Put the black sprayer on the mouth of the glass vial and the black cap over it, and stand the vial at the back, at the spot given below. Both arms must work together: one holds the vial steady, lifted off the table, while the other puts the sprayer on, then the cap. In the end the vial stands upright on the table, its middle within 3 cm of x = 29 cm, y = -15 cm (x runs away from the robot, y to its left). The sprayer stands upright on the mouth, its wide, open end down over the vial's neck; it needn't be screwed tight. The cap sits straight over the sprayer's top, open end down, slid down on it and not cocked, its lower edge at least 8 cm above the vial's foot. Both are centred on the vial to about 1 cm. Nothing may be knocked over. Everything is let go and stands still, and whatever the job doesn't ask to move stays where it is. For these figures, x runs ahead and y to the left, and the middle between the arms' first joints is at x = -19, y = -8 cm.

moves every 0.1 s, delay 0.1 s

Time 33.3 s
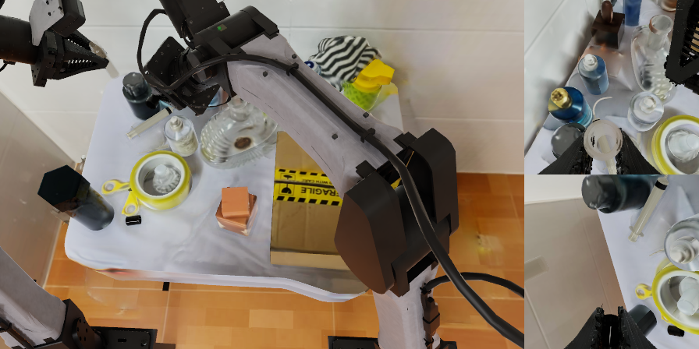C565 R456620348433569527563572473012 L438611356572563529532508406017

R483437524533483524500
R484438522535482523500
R485441520535482523500
R486447517535482521500
R488453515535482520500
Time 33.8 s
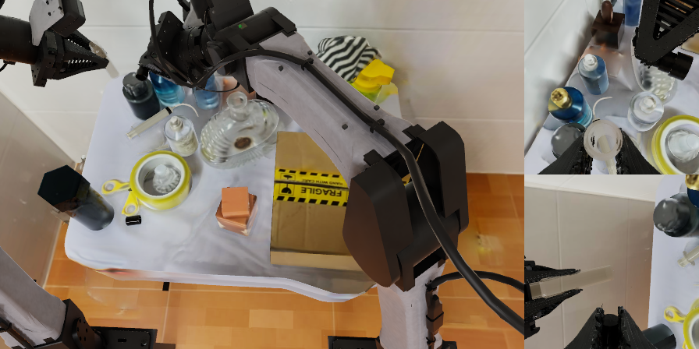C565 R452609355416547528550587504012 L438611356572563529532508406017

R488460513535482519500
R489468512535482518500
R490475511535483517500
R491479510535483516500
R493478507535484515500
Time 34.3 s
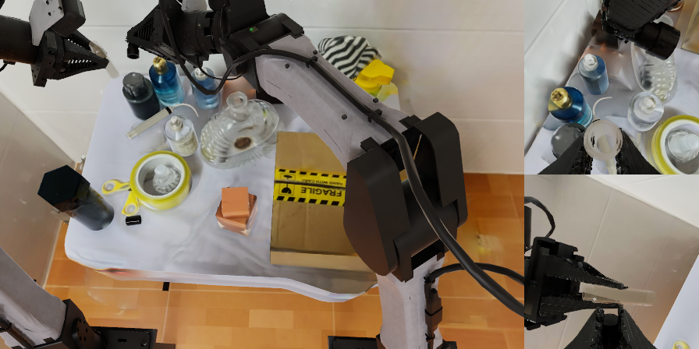C565 R449603359406525522532587537012 L438611356572563529532508406017

R495476505536484515500
R497474503538485515500
R499473501539486515500
R501471500539487515500
R502470499540488515500
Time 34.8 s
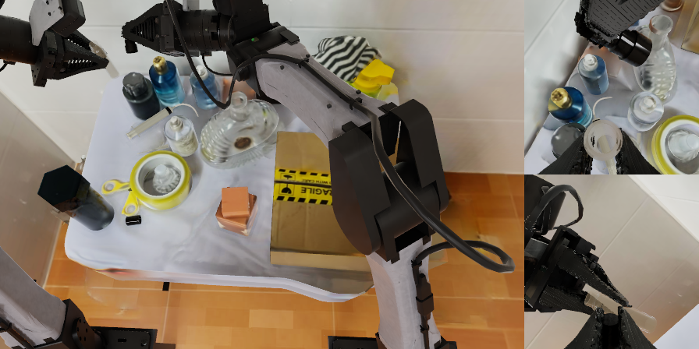C565 R447601360401509511514575565012 L438611356572563529532508406017

R503469498540489514500
R504469497541490514500
R505467495542490514500
R506468494542491514500
R507472493542492514500
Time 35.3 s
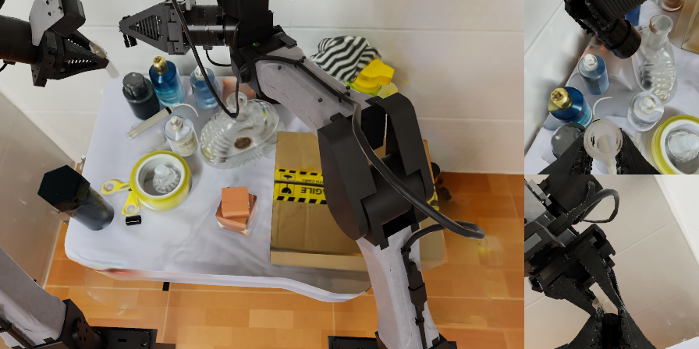C565 R447597360400497499498550587012 L438611356572563529532508406017

R508476492541492513500
R507479491541493513500
R507481491540494512500
R503484488540494512500
R499486487540495512500
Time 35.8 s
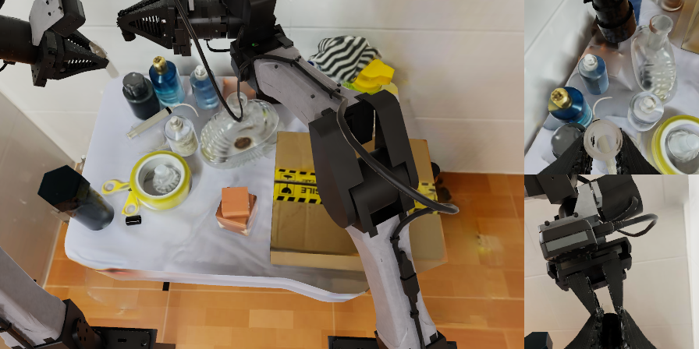C565 R448594358401490486485515598012 L438611356572563529532508406017

R495489488532497510500
R492491489524498508500
R492492491517499506500
R489492491513499506500
R488494491511499505500
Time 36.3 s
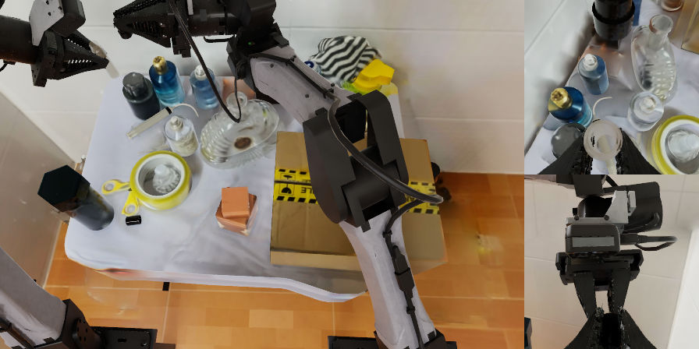C565 R447593357402488481482493598012 L438611356572563529532508406017

R487495492509500504500
R489496494508500504500
R492496496507501504500
R494495498506501504500
R496496499505501504500
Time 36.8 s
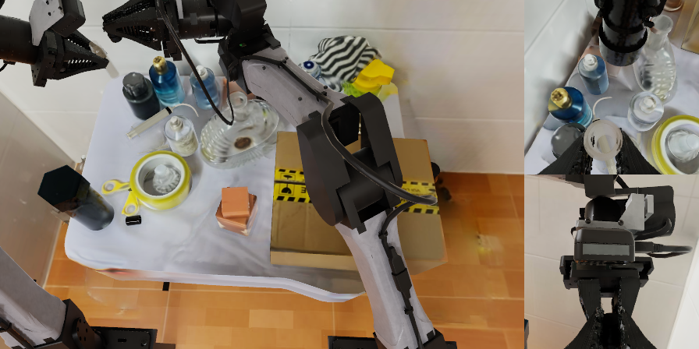C565 R444593355403488479480489597012 L438611356572563529532508406017

R496495499504501504500
R496496499504501504500
R496495499504501504500
R497495499504501504500
R498494499504501503500
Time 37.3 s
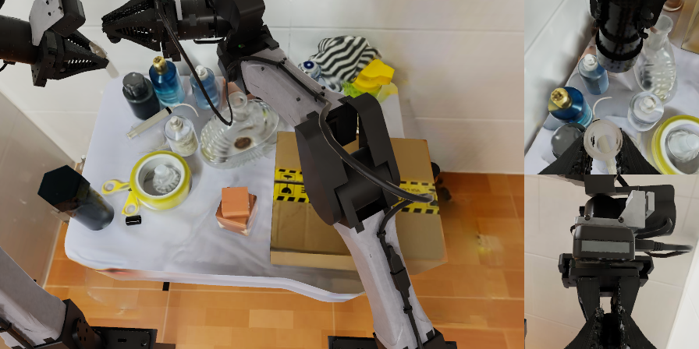C565 R443594355403488479480487597012 L438611356572563529532508406017

R499494499503501503500
R500495500
R501497500
hold
hold
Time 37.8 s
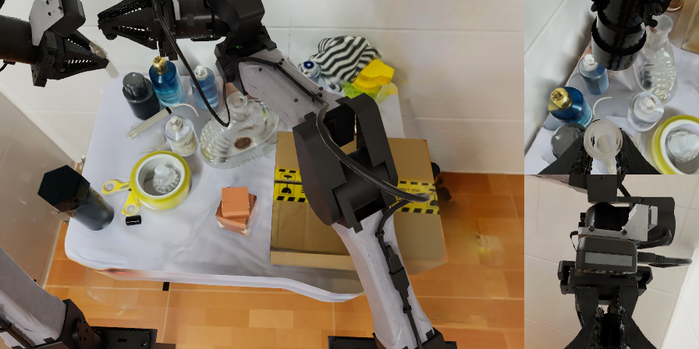C565 R443592354403486479482483597012 L438611356572563529532508406017

hold
R500502501
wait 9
R497500500498501499500
R493500499
R488501498496502500500
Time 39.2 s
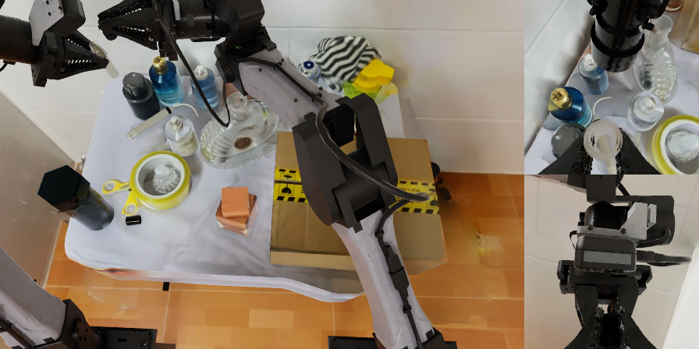C565 R443592355403486480482485597012 L438611356572563529532508406017

R484500496495502500500
R482499496495503500500
R483500497495503500500
R488500499496503500500
R492499501498503500500
